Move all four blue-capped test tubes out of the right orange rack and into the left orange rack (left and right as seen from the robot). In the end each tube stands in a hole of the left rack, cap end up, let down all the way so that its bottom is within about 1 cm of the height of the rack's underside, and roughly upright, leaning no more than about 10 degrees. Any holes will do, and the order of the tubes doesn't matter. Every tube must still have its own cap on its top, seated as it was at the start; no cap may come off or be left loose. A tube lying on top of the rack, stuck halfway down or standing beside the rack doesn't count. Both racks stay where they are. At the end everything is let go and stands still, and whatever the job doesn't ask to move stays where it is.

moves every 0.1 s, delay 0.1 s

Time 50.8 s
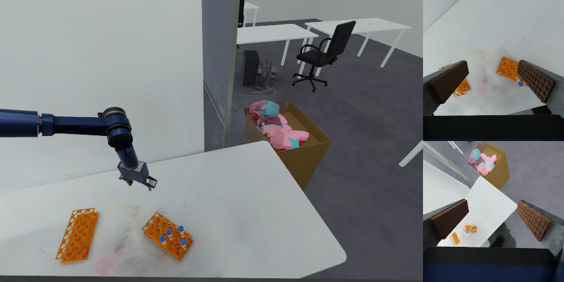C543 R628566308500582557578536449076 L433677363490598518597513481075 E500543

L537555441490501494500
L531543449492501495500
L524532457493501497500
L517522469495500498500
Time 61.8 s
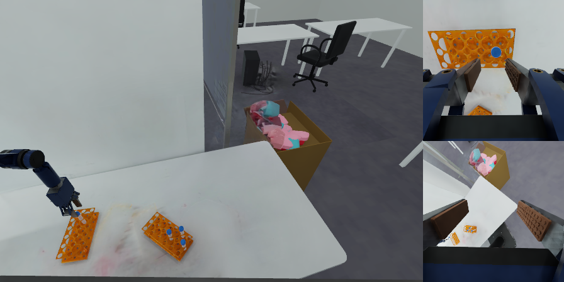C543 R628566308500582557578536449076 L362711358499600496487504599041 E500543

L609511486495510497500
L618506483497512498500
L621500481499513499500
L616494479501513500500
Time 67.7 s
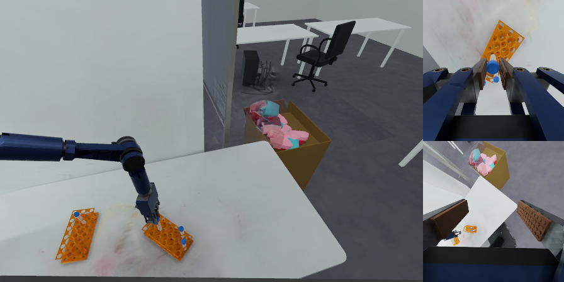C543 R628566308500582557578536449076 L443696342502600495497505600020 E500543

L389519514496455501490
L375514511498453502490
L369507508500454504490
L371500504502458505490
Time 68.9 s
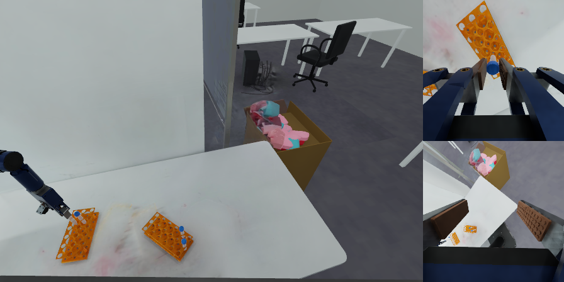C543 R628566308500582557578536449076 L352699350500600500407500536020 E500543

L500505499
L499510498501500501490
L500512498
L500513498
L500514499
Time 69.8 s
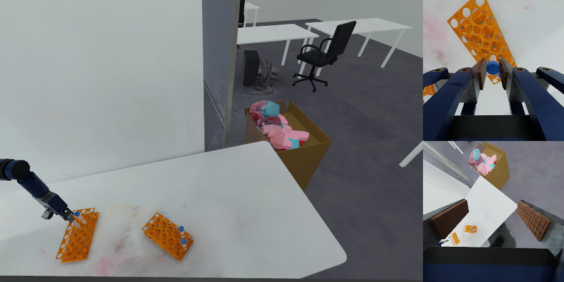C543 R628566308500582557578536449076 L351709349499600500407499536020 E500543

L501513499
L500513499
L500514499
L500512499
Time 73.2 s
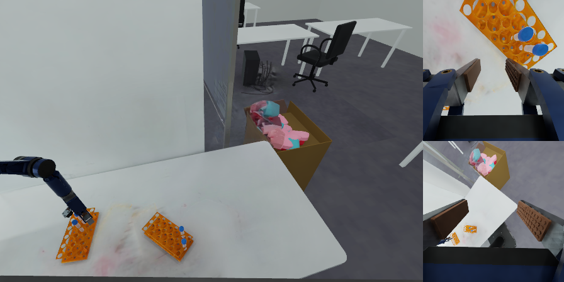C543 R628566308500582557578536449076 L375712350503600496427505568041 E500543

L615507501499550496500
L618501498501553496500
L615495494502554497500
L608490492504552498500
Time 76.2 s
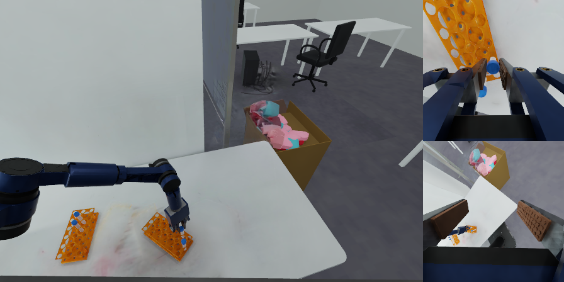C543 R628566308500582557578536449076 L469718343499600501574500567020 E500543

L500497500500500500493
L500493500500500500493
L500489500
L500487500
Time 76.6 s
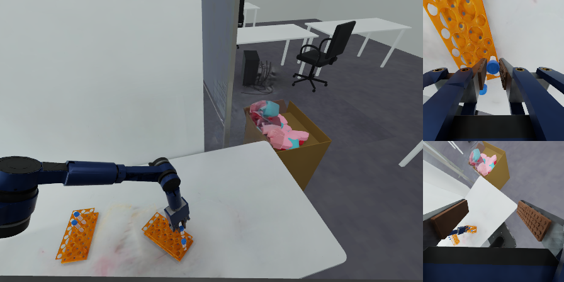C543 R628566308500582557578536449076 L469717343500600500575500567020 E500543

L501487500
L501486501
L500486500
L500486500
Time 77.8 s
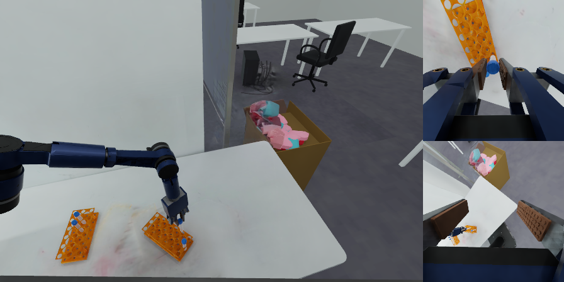C543 R628566308500582557578536449076 L469699343499600501575500567020 E500543

L500487501
L500486501
L500486500
L500486500
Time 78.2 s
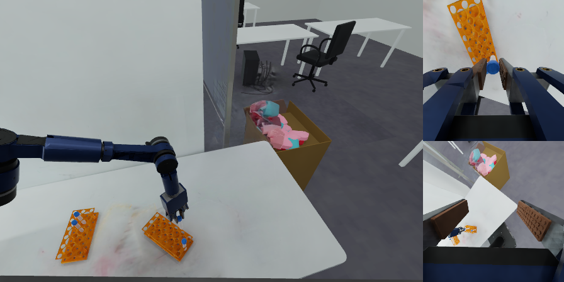C543 R628566308500582557578536449076 L469694343499600501575500567020 E500543

L500487501
L500488501
L500493501
L500498500
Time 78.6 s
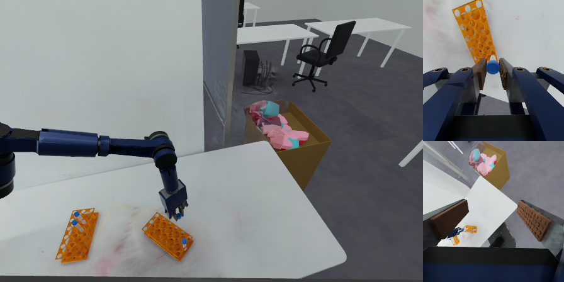C543 R628566308500582557578536449076 L469688343500600501575500567020 E500543

hold
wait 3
L496502501499500499490
L484506503498500499490
L467511506497500498490
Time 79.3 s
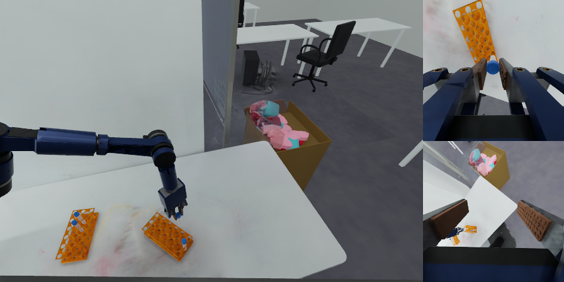C543 R628566308500582557578536449076 L467689344500600500575500567020 E500543

L451517507496500497490
L434520508496500497490
L421521506496500497490
L409520504497499497490
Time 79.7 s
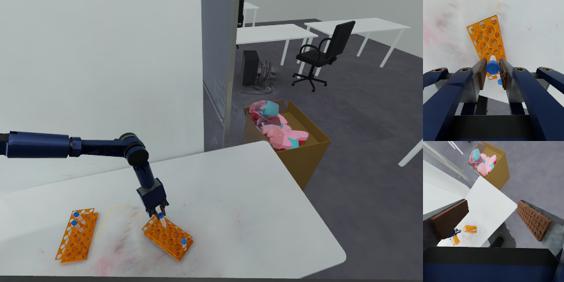C543 R628566308500582557578536449076 L442697347506600494576500565020 E500543

L400518501
L392514497500499500490
L390509493502499500490
L391503489503499502490
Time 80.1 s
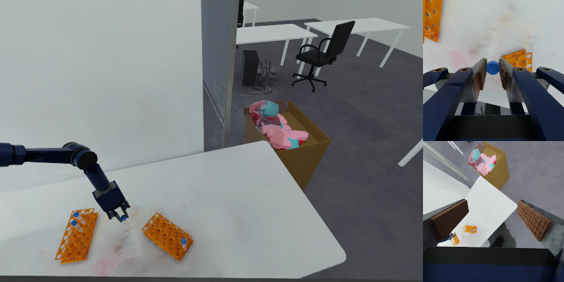C543 R628566308500582557578536449076 L405702347508599493576498564020 E500543

L395497486503500504490
L406493485503501505490
L422491486503500505490
L442491489503500504490
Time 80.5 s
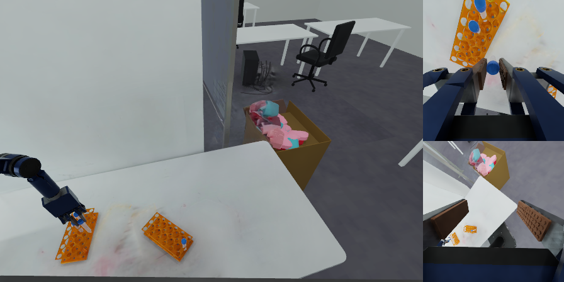C543 R627566308500582557578536449076 L361700342502600499577499563020 E500543

L465494493501500503490
L486498496
L498500499
hold
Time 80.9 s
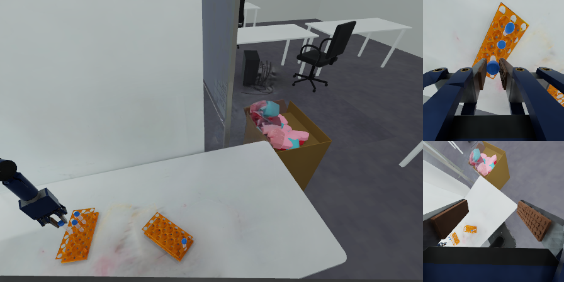C543 R628566308500582557578536449076 L351698340499600500577500564020 E500543

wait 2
L500505500501501500490
L500510501502501501490
L500513500
L501514499501500501490
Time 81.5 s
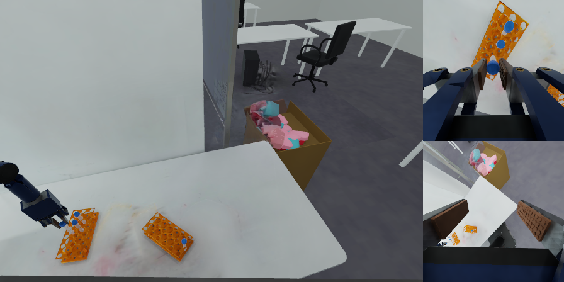C543 R628566308500582557578536449076 L352702340499600502578500563020 E500543

L501514499
L502514499
L501515500
L501515500
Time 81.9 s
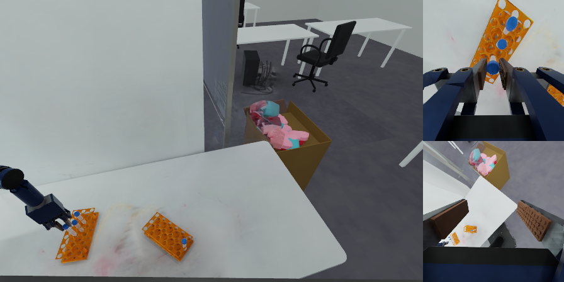C543 R628566308500582557578536449076 L352707341498600503578500563020 E500543

L501514499
L500514499
L500515499
L501515500
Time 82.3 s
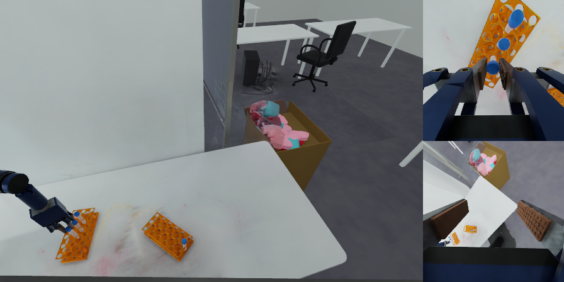C543 R628566308500582557578536449076 L352713340498600503578500563020 E500543

L501512500
L501510499
L500508499
L500505500
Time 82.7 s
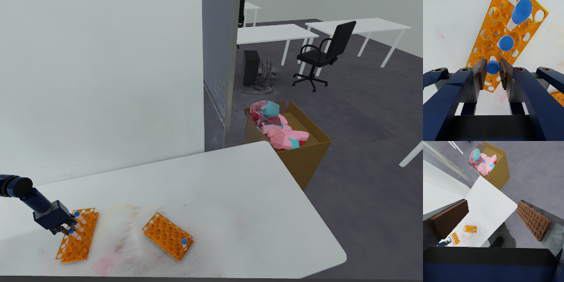C543 R628566308500582557578536449076 L352717340498600502578500563020 E500543

L500502500500500500514
L501501500500500500513
L501501500500500500511
hold
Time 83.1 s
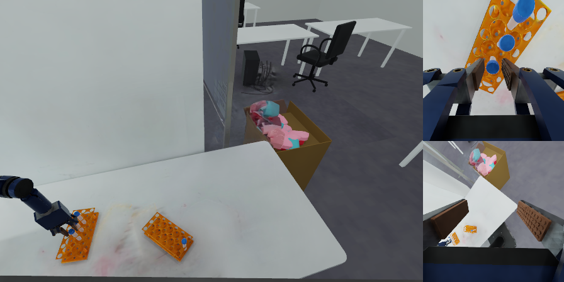C543 R628566308500582557578536449076 L352718340498600502578500563030 E500543

hold
hold
hold
L499496501500500500512
L499492502500500500512
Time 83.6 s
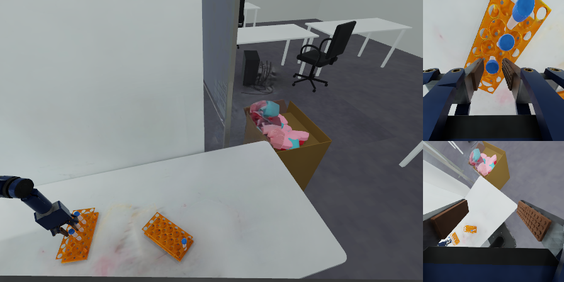C543 R628566308500582557578536449076 L353718340498600502578500563032 E500543

L500489501500500500508
L500488500
L499488501
L499488501
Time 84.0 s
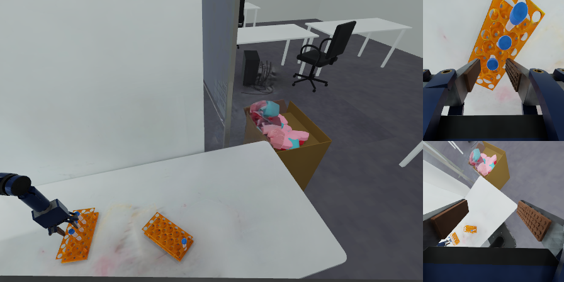C543 R628566308500582557578536449076 L352714340498600502578500563041 E500543

L500488501
L499487500
L499488500
L499489501
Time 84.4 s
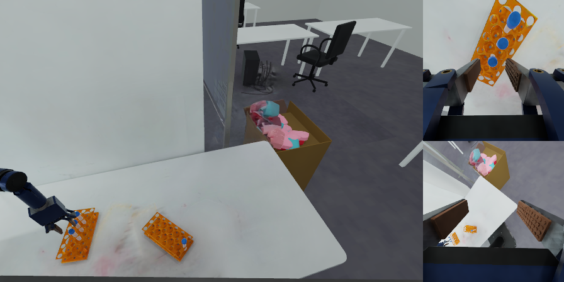C543 R628566308500582557578536449076 L352709340498600502578500563041 E500543

L500494501
L500498501
hold
hold
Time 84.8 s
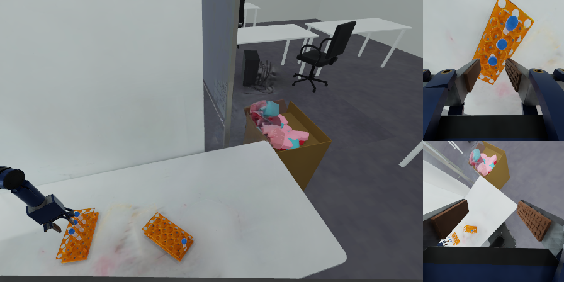C543 R628566308500582557578536449076 L352707341498600502578500563041 E500543

L507502500
L524507501499500498500
L547512502497501497500
L571516503496501496500
L589516503496502496500
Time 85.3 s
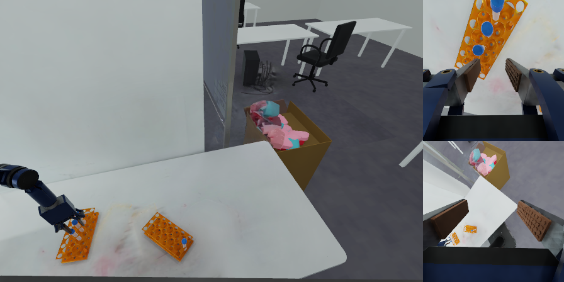C543 R628566308500582557578536449076 L366710341501600499578500563041 E500543

L601514501496503496500
L609509499496504497500
L612503495497504498500
L613498492499504499500
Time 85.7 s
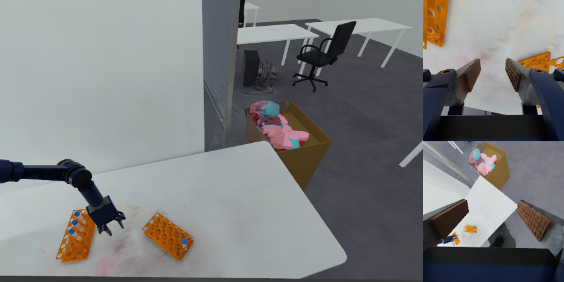C543 R628566308500582557578536449076 L407715340505600493579501561041 E500543

L608493490500505501500
L600488488502505502500
L590485486504504502500
L577484485505504501500
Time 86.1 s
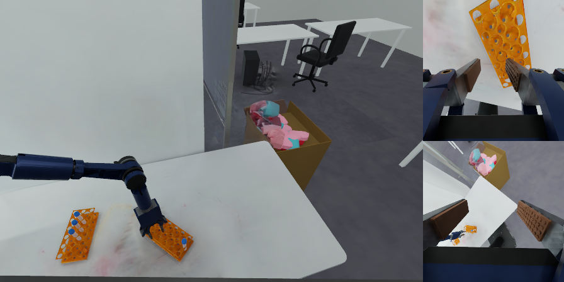C543 R628566308500582557578536449076 L454711335501600495582502557041 E500543

L562485487504503501500
L545488490503502501500
L527493493503502500500
L510497496
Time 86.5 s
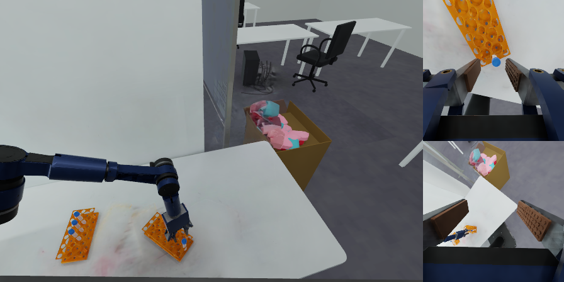C543 R628566308500582557578536449076 L472706330500600500584500555041 E500543

hold
hold
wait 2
L501505499
L501510499
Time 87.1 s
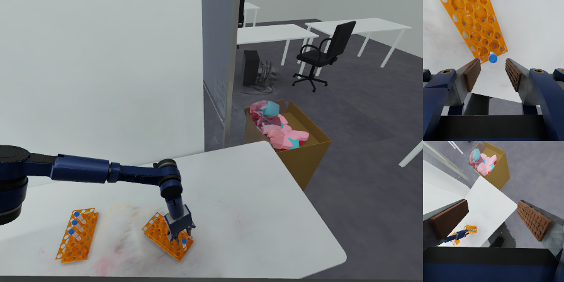C543 R628566308500582557578536449076 L474706330500600501584499554041 E500543

L500512500
L501513499
L501513499
L501512499
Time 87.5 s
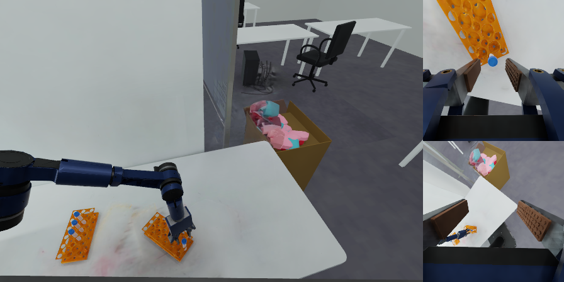C543 R628566308500582557578536449076 L474711330500600501584499555041 E500543

L500512499
L500513499
L500512499
L500510500
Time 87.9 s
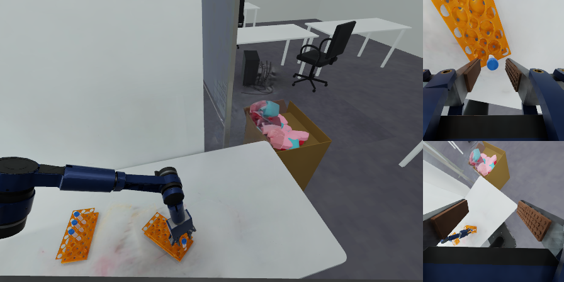C543 R628566308500582557578536449076 L474716330500600501584499555041 E500543

L500506500
L500504500
L500501500499500500470
L499499501499500500470
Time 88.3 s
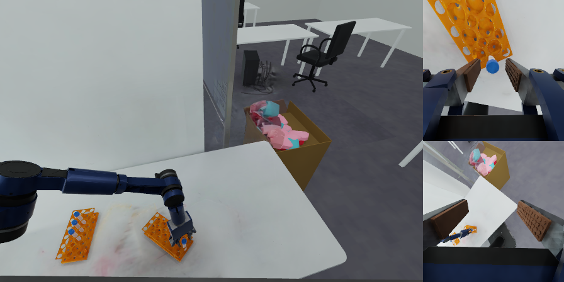C543 R628566308500582557578536449076 L474718330500600501584500555032 E500543

L499499501500500500479
L500500501500500500492
L500497500500500500492
L500493499500500500492
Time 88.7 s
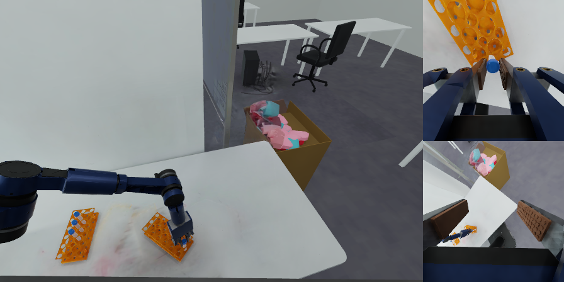C543 R628566308500582557578536449076 L474718330500600500584500554020 E500543

L500489500
L500487501
L500487501
L500487501
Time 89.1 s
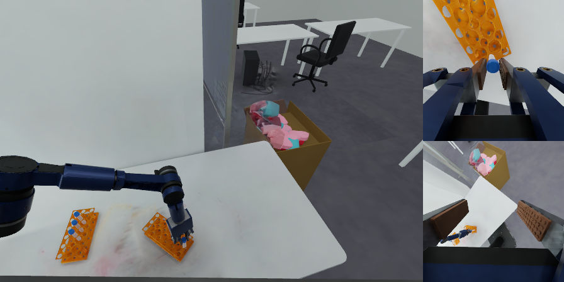C543 R628566308500582557578536449076 L474713330500600500584500554020 E500543

L500487501
L500487501
L500487500
L500486500
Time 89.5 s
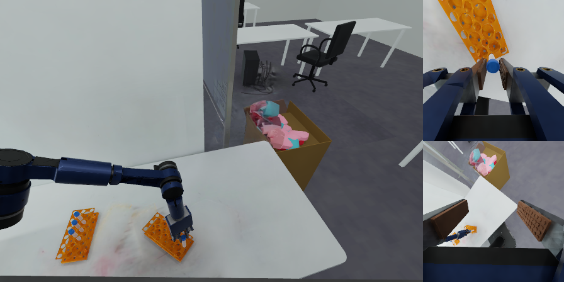C543 R628566308500582557578536449076 L474708330500600500584500554020 E500543

L500486501
L500487501
L500487501
L500487501
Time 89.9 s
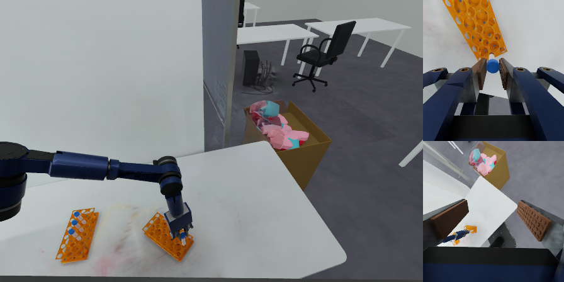C543 R628566308500582557578536449076 L474703330500600500584500554020 E500543

L500487501
L500486500
L500486501
L500487501
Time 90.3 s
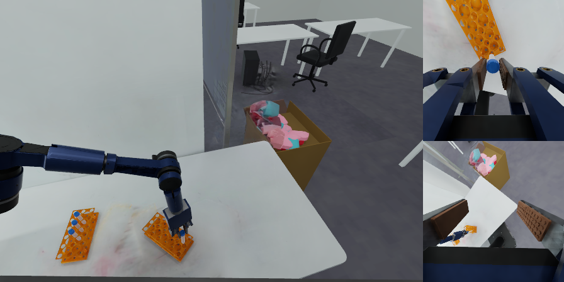C543 R628566308500582557578536449076 L474697330500600500584500554020 E500543

L500487500
L500487500
L500487501
L500488501
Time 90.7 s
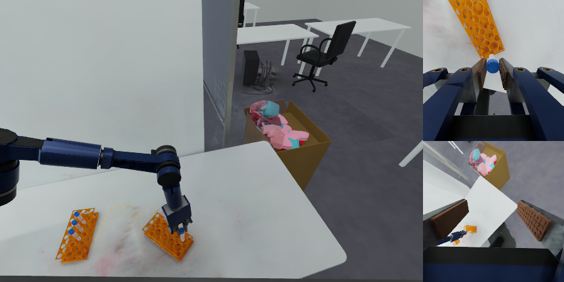C543 R628566308500582557578536449076 L474691330500600500584500554020 E500543

L500493501
L500498500
hold
hold
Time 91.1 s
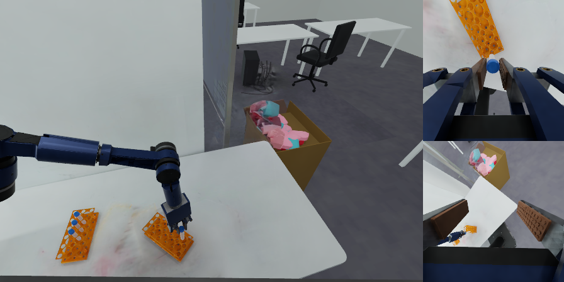C543 R628566308500582557578536449076 L474689330500600500584500554020 E500543

hold
L497501501
L487505503498500499490
L474510505497500498490
L460515507496499498490
L448518508495499498490
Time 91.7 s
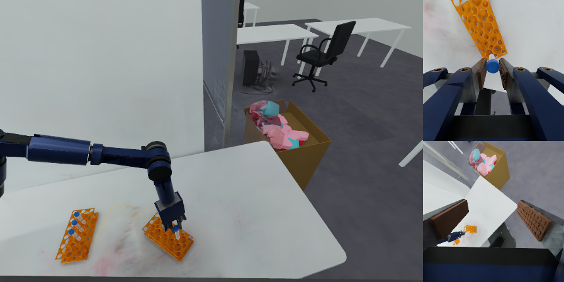C543 R628566308500582557578536449076 L466691332502600497584500554020 E500543

L436520509495499497490
L426520507496499497490
L415518506498498497490
L408516503499497498490
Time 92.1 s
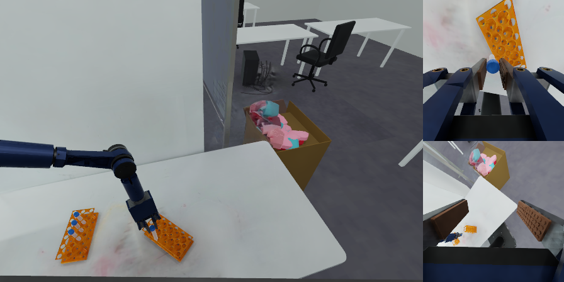C543 R628566308500582557578536449076 L435700336508599491584498554020 E500543

L401513499500497499490
L398508496502498501490
L397502494503498503490
L403497492504499503490
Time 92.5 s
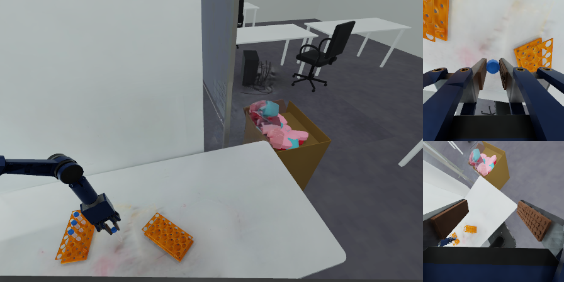C543 R628566308500582557578536449076 L394704335508599494583497555020 E500543

L409494490504500504490
L418491488503500505490
L432489489503500505490
L450490492502500504490
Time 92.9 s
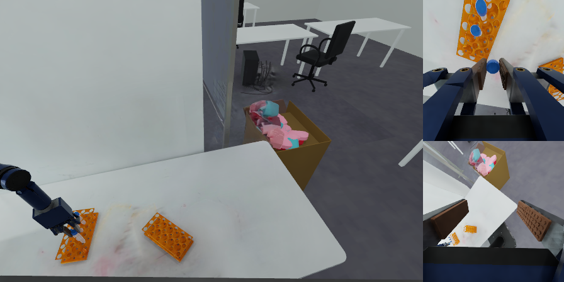C543 R628566308500582557578536449076 L364701332503600499584498554020 E500543

L471494495
L489498497
L498500499
hold
